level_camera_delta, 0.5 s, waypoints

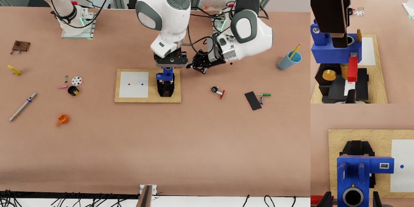R 65 702 428, 0 100 -1, -100 0 1, 58. L 168 738 447, -79 61 2, 2 0 100, 0. Camera 936, 0 95 32, 100 0 0

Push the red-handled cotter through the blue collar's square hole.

R433453504501500501501 L500500500500500500500
